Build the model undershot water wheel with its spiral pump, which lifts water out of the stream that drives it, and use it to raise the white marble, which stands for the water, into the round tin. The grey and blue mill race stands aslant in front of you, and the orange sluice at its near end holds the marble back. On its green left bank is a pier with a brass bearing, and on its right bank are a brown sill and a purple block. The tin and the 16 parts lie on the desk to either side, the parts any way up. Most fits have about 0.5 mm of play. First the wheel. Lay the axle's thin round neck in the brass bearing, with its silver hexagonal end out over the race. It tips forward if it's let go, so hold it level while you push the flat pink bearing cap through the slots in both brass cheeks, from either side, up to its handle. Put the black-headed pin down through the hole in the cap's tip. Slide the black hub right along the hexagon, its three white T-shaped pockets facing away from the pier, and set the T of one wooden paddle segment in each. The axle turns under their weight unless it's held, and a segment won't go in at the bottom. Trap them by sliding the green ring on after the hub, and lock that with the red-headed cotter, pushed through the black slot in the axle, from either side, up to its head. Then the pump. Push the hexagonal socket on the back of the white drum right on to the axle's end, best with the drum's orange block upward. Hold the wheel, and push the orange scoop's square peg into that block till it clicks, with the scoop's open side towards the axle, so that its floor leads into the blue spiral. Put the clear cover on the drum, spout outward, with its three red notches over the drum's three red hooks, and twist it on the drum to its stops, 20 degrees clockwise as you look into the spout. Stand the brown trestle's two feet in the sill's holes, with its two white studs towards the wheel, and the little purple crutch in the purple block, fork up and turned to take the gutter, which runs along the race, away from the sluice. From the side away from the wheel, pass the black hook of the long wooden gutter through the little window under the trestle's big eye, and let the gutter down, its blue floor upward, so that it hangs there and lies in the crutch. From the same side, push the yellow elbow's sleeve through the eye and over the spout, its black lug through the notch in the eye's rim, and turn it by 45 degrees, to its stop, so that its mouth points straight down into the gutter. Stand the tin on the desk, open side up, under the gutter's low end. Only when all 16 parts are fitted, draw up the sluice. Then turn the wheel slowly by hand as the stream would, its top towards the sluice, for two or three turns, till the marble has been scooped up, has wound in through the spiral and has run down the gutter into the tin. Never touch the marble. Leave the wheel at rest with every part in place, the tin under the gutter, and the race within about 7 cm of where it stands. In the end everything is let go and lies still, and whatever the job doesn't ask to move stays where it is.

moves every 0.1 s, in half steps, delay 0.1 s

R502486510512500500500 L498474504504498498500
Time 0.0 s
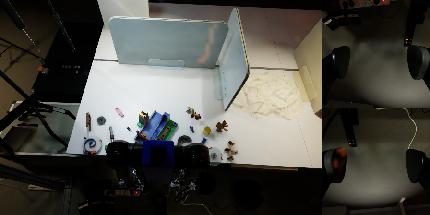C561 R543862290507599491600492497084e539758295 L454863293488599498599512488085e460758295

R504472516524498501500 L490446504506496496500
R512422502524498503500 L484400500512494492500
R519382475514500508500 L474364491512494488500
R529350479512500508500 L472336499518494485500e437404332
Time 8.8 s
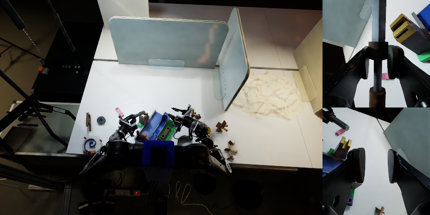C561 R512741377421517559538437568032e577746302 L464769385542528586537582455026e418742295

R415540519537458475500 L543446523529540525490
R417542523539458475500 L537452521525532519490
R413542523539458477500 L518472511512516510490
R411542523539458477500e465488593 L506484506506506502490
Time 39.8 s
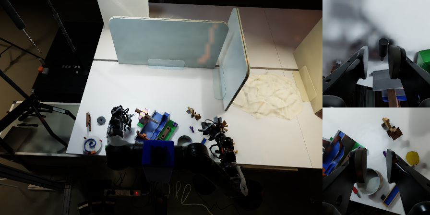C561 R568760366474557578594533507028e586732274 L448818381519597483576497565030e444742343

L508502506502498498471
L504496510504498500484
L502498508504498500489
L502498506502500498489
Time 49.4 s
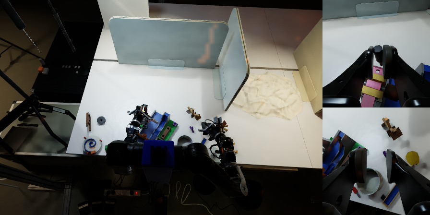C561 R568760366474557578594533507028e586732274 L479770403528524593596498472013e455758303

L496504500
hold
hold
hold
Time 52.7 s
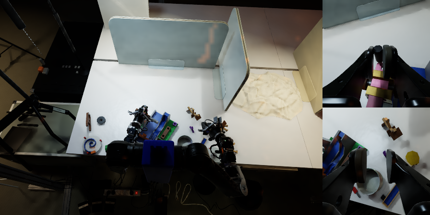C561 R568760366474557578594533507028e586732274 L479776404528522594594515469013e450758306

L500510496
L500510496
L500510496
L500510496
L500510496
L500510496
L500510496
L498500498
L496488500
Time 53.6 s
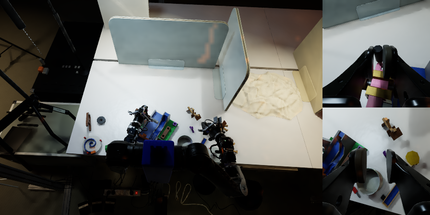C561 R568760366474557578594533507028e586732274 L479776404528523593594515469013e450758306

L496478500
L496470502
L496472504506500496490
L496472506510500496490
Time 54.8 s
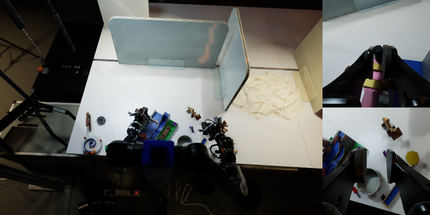C561 R568760366474557578594533507028e586732274 L479778402527529592594514468013e449757305

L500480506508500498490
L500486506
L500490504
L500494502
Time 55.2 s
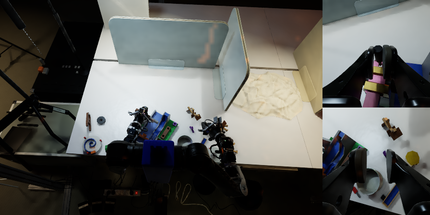C561 R568760366474557578594533507028e586732274 L479776403528526593594515468013e449757305

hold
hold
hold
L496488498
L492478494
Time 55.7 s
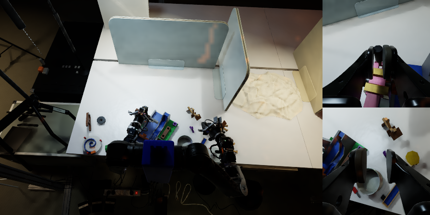C561 R568760366474557578594533507028e586732274 L480774403528525593594514468013e448757305

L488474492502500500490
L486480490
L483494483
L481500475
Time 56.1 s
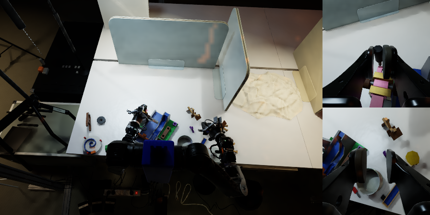C561 R568760366474557578594533507028e586732274 L478769402528522593594515468013e447757304

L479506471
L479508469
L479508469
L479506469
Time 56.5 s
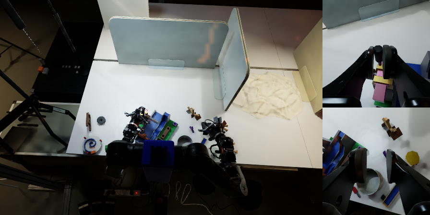C561 R568760366474557578594533507028e586732274 L475769397528523593594515468013e444756299

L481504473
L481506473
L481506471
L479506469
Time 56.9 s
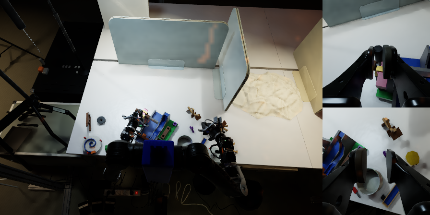C561 R568760366474557578594533507028e586732274 L472769392528523593594515468013e441755293

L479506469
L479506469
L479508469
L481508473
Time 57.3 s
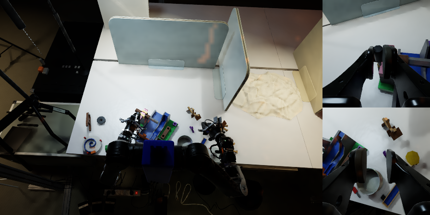C561 R568760366474557578594533507028e586732274 L468769387528523593594515468013e439753289

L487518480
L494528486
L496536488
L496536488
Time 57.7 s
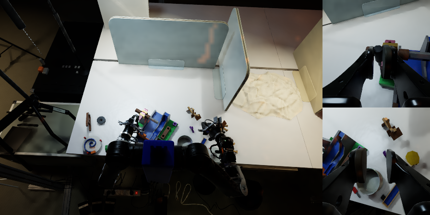C561 R568760366474557578594533507028e586732274 L466772385528522594594515469013e438752286

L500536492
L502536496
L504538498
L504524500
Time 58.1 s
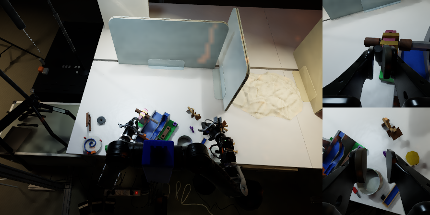C561 R568760366474557578594533507028e586732274 L466778384528523593594515469013e438753286

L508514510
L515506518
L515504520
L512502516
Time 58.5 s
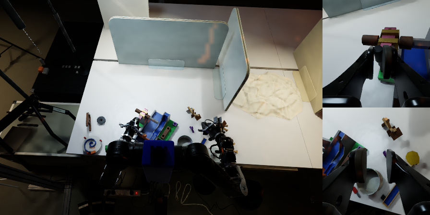C561 R568760366474557578594533507028e586732274 L467780386528523593594515468013e439753288

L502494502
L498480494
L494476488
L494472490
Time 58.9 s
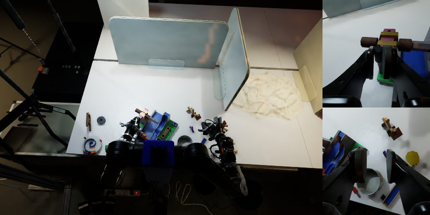C561 R568760366474557578594533507028e586732274 L468778386528523593594515468013e440754288

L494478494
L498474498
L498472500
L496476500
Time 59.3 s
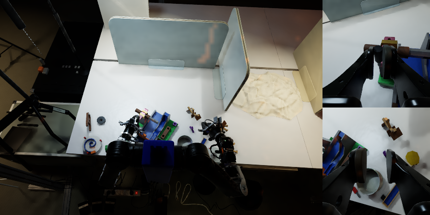C561 R568760366474557578594533507028e586732274 L468772385528523593594515468013e438753287

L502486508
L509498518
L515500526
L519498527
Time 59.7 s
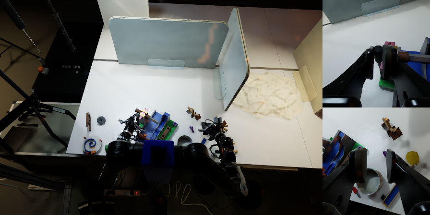C561 R568760366474557578594533507028e586732274 L469769388528523593593515468013e439753289

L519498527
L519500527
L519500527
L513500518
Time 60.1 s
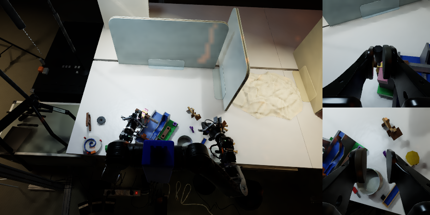C561 R568760366474557578594533507028e586732274 L472769393528523593594515468013e441755294

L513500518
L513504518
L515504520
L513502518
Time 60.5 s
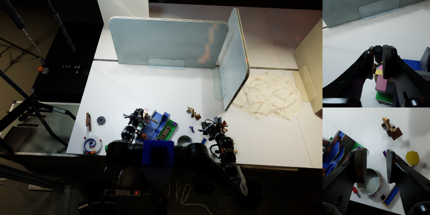C561 R568760366474557578594533507028e586732274 L474769396528523593594515468012e443756297

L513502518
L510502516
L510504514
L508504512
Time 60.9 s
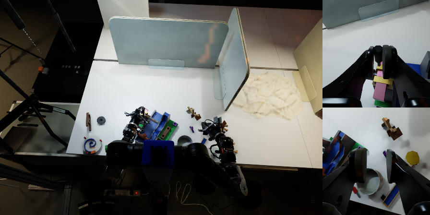C561 R568760366474557578594533507028e586732274 L476769398528523593594515468012e444756300

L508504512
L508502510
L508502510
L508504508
